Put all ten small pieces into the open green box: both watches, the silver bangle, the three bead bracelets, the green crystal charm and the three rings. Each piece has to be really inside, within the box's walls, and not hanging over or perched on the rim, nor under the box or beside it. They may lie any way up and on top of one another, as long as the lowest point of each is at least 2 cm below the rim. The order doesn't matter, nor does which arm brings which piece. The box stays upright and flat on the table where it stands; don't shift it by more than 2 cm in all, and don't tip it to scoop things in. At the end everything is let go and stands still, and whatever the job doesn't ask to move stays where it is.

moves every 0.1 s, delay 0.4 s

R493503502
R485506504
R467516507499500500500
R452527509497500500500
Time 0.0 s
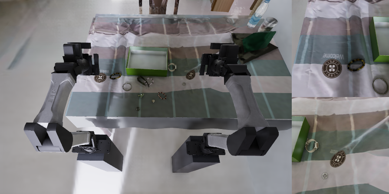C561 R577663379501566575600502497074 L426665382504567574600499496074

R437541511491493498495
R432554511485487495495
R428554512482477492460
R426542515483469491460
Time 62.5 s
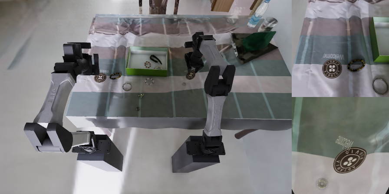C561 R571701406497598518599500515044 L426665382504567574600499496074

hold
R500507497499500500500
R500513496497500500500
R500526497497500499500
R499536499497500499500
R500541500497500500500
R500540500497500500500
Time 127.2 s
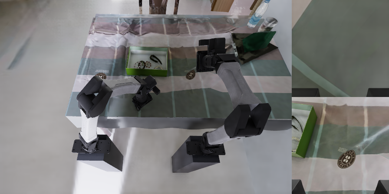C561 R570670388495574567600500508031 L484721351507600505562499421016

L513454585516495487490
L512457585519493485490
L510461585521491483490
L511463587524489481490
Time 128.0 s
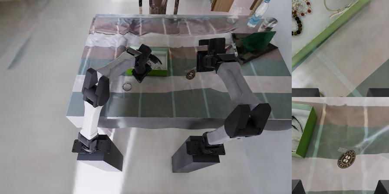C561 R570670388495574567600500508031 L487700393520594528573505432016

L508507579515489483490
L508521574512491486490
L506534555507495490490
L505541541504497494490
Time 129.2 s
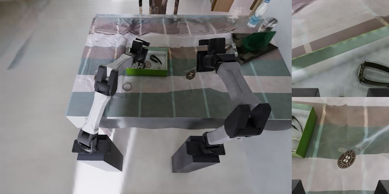C561 R570670388495574567600500508031 L493717449535561571589502454016

L497506501498500500515
L498504502
L499499503
L501493504
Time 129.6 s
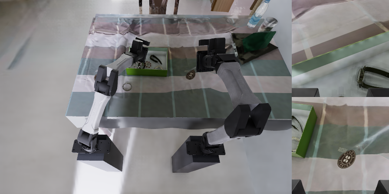C561 R570670388495574567600500508031 L493716450536559572589501454025

L502491504
L502492503
L502494502
L501497501
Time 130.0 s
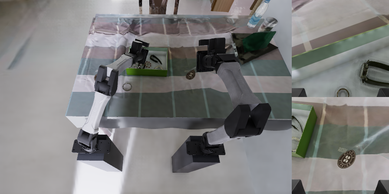C561 R570670388495574567600500508031 L492720450536562570589500454031

L501498500
hold
hold
hold
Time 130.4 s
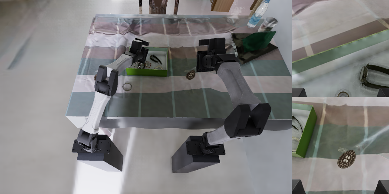C561 R570670388495574567600500508031 L493718451536560571589501454031

L499487498501500499500
L499474496502500499500
L492455483501500500500
L487434471500500500500
L479423454493499503500
L474421444487497506500
L469437434479495510500
L467454432475494512500
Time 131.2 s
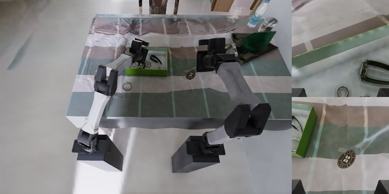C561 R570670388495574567600500508031 L491717447535564568589500454031

L467467433477494512505
L467473434481494511505
L470486440488495509540
L471497443493496506537
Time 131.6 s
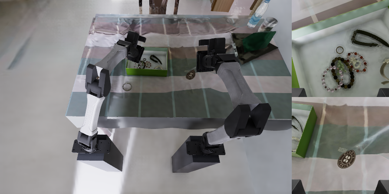C561 R570670388495574567600500508031 L481699424525584547590498456031

L474510452496497505524
L478518460498498504500
L484517472500499503500
L487512479
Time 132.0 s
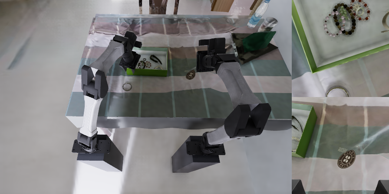C561 R570670388495574567600500508031 L472696404514596525592497461050

L492501488
L494494493
L495491496503500501500
L496491496503500501500
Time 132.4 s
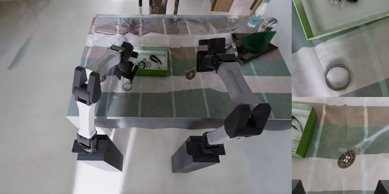C561 R570670388495574567600500508031 L465703390510598519593498463074

L496492496503500501500
L496491496503500501500
L496493497
L497496498
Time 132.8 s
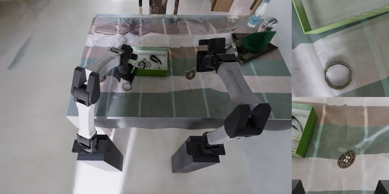C561 R570670388495574567600500508031 L465705388510598518593498463074

L498500499
L499502499
hold
hold
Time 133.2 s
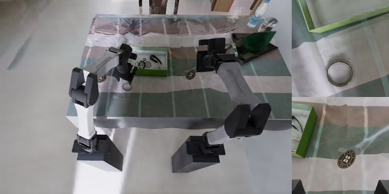C561 R570670388495574567600500508031 L464702388509597521593499463074

hold
hold
L500507499499500500500
L499513498498500501500
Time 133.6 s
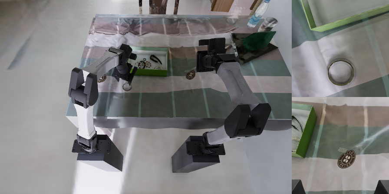C561 R570670388495574567600500508031 L463703387509597521593500463074

L500525500497500501500
L502535504
L502540506497500501500
L501545504495500502500
L501540502495500502500
L501534502496500502500
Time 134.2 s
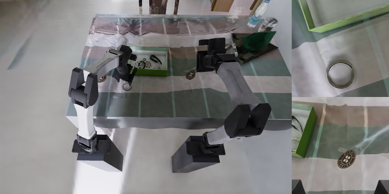C561 R570670388495574567600500508031 L464705388509597523593500463074

L501526501497500501500
L500522501
L499518498497500501500
L499516497496500502500
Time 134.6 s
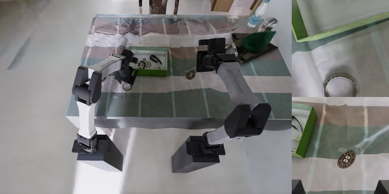C561 R570670388495574567600500508031 L465715391510597523593500463074

L499515496496500502500
L498514497496500502500
L498514497496500502500
L498514497496500502500
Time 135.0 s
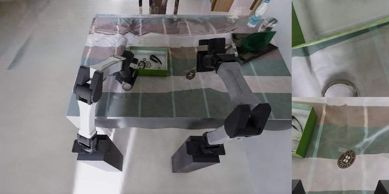C561 R570670388495574567600500508031 L466717393510596525593500463074

L499511497497500501500
L499505499
hold
hold
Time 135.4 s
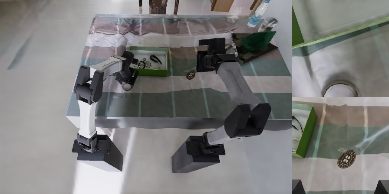C561 R570670388495574567600500508031 L465719392510597523593500463074

L501500500500500500460
L501500500500500500460
L500500500500500500460
L500500500500500500460
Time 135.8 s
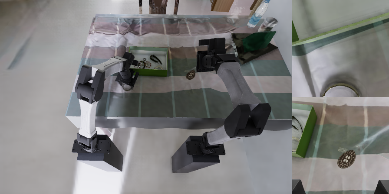C561 R570670388495574567600500508031 L465721392509597522593500463074

L500500500500500500460
L500500500500500500460
hold
hold
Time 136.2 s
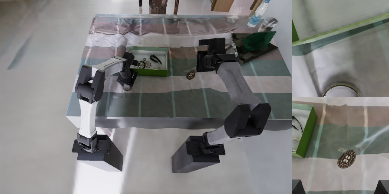C561 R570670388495574567600500508031 L465721392509597522593500463057

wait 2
L502493502
L504486505
L509467515502499498490
L517449529506497496490
L526432543515490490490
L531426550522484485490
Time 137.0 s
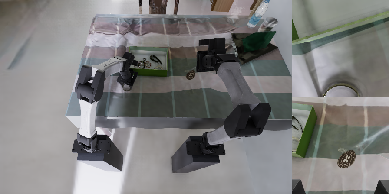C561 R570670388495574567600500508031 L465721391508598520593500463057

L535431553524478482490
L537433556525475480490
L541447561521479483490
L543467561514484487490
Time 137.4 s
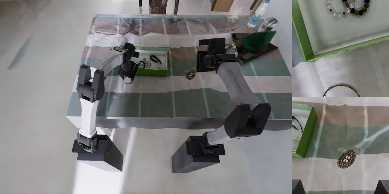C561 R570670388495574567600500508031 L469706399511596526595498468057

L539510551506490493490
L533541543502494496490
L523555527500497499490
L516553518
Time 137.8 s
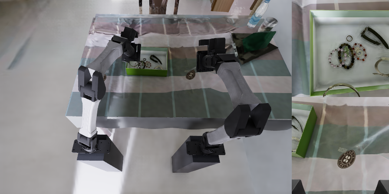C561 R570670388495574567600500508031 L480687419518583553598487487057

L510539508
L507534501
L505525496
L506512497
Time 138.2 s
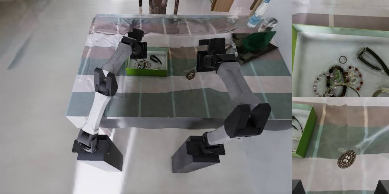C561 R570670388495574567600500508031 L489702433518581555598483493057

L507501499
L506501496
L506501494500501499516
L506501494499501499516
